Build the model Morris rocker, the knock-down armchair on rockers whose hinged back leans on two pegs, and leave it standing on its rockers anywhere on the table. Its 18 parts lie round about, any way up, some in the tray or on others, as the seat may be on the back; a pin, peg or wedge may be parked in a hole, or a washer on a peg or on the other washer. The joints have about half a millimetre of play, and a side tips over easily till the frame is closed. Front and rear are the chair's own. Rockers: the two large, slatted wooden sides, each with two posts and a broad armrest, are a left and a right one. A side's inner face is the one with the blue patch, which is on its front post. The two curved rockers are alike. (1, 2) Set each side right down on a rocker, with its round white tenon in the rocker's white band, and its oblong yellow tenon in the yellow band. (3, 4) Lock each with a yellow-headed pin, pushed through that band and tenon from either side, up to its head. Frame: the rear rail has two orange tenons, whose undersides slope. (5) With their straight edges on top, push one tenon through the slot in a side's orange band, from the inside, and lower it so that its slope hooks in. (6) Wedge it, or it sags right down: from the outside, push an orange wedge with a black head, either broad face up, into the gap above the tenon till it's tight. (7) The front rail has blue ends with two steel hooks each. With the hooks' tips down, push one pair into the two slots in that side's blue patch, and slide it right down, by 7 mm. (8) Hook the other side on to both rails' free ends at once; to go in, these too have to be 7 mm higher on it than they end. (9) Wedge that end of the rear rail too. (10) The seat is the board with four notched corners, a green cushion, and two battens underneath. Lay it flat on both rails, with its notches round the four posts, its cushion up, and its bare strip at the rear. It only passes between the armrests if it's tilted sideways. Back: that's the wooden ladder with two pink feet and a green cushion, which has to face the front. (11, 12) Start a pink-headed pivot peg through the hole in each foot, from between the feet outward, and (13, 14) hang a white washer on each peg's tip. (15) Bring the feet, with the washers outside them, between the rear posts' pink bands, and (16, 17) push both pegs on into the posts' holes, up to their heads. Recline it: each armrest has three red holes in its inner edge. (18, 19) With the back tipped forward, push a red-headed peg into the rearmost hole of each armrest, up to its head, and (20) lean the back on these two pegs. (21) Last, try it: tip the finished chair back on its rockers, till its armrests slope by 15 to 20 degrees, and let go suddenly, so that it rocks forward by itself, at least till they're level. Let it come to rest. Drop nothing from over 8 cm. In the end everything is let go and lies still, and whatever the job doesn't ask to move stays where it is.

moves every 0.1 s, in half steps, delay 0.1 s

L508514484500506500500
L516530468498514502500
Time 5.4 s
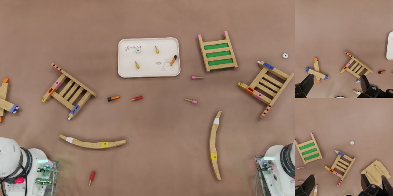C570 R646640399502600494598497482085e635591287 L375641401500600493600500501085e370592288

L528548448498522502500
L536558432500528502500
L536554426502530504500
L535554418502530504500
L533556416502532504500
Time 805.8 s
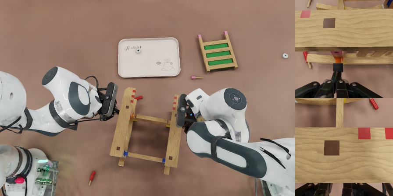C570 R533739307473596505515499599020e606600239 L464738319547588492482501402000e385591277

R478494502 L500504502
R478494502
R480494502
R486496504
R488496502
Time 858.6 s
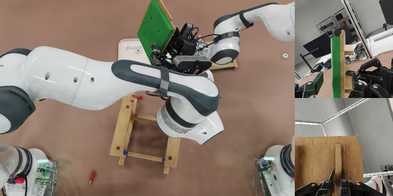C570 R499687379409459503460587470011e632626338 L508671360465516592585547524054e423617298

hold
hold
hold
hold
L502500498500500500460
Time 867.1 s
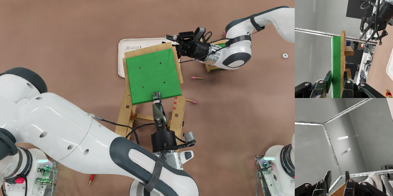C570 R513693379409458504459586471028e639627338 L503674313490494599509599507023e424611282

L463488422502516550490
L463488422502516550490
L464490424500516550490
L464492424500516550490
L464494424502516550490
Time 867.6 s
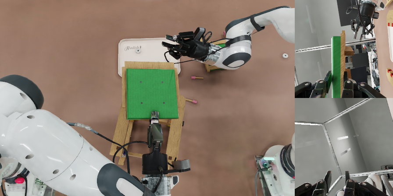C570 R513693379409458504459586471028e639627338 L500675297501493600477597507023e422609276

L464500426502516550490
L464504426502516550490
L466512426500516550490
L466516428500516548490
L472512450500512534490
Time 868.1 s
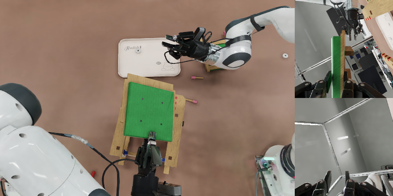C570 R513693379409458504459586471028e639627338 L497677282512495599448585510023e421608272

L476520458500510530490
L478524466498508526490
L480530470498508524490
L482532470496508522490
L482534474496506518490
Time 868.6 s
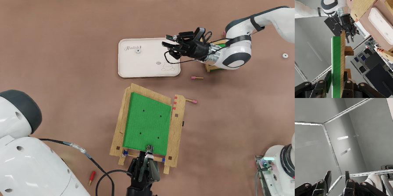C570 R513693379409458504459586471028e639627338 L495680275518497598436575514023e422608269

L484532480496506516490
L486528484496504512490
L486526486496504512490
L486524486496504510490
L486522486496504510490
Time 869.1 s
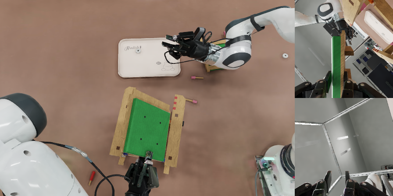C570 R513693379409458503459586471028e639627338 L495684272520498598431571515023e423609269

L486518488496502508490
L486514492496502506490
L486510496
L488506498
L488506498
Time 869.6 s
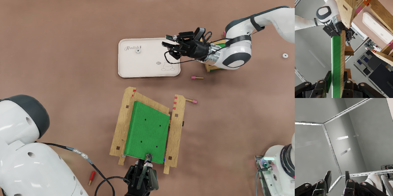C570 R513693379409458503459586471028e639627338 L494686271521499598429569516023e424610268

L488506498
L490504498
L492502498
L494498502
L496496504
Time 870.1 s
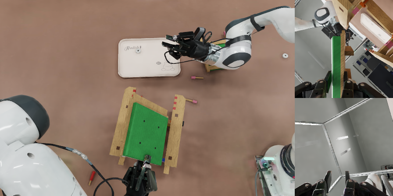C570 R513693379409458503459586471028e639627338 L493687269521501598428568515023e424610268

L498494506
L498494508
L500494506
L500494504
hold
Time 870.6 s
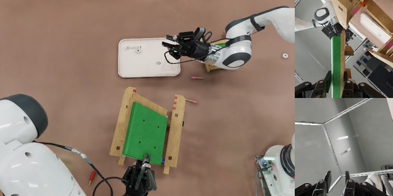C570 R513693379409458503459586471028e639627338 L493687270521501598428568515023e423609269

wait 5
L500506500
L500512500
L500522502502502500490
L502532502
L502544502
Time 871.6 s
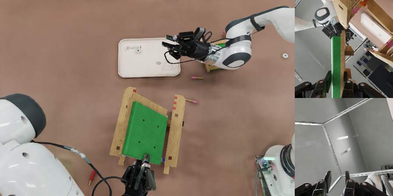C570 R513693379409458503459586471028e639627338 L492687270522501598428568516023e423609269

L506554500
L508562496
L510568492
L514568490
L516566488
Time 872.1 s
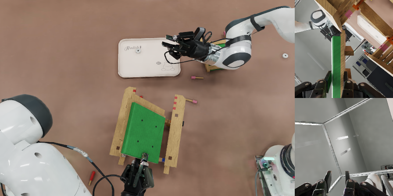C570 R513693379409458503459586471028e639627338 L491695272521502598427567515023e426612269

L520564488
L522562486502502494490
L524562486504502494490
L524564486504502496490
L524562486504502494490
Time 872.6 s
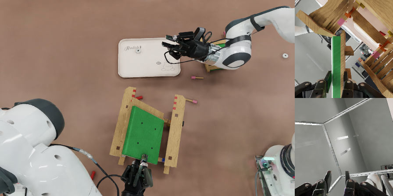C570 R513693379409458503459586471028e639627338 L491705272522502598428568515023e431617268

L522560486504502494490
L520554486504502490490
L520548488504502488490
L520536488504502490490
L518530488504502488490
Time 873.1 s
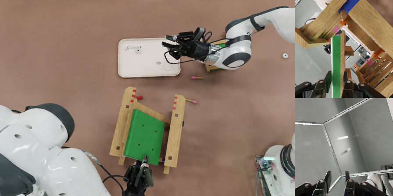C570 R513693379409458503459586471028e639627338 L491713272522503597430570514023e435622268

L518528488504504488490
L518524488506504488490
L518526488506504488490
L518530488504504486490
L518528488504504488490
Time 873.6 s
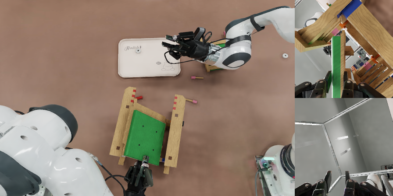C570 R513693379409458503459586471028e639627338 L491715272523503597433573513023e437624268

L518528488504504488490
L518526488504504490490
L518522488506504492490
L516520488506504494490
L516516488506502494490
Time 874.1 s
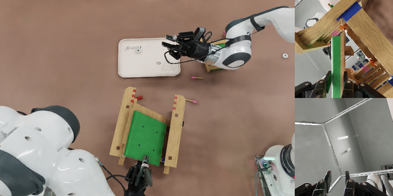C570 R513693379409458503459586471028e639627338 L491717272523503597436576513023e438626267

L516516488506502494490
L516514488506502494490
L516514488506502496490
L512514488506502496490
L506510492
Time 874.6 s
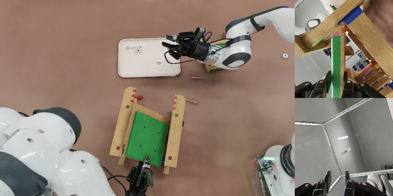C570 R513693379409458503459586471028e639627338 L493719271524501597438577515023e439627266

L502506496
hold
L502494502
L502492504
L500492504
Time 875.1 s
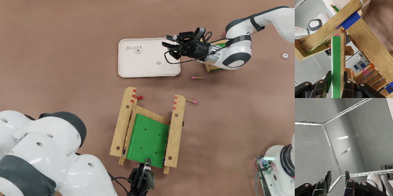C570 R513693379409458503459586471028e639627338 L494720270524499597438577516023e441631265

L500492504
L498494502
L498494504
L498494502
L498494502
L498496502
L496498502
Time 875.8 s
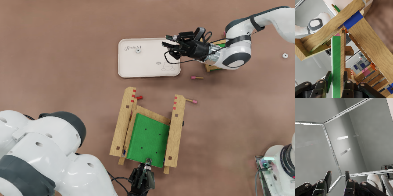C570 R513693379409458503459586471028e639627338 L494719270524499597439578516023e440630265

L496500502
L496502502
L496502502
hold
hold
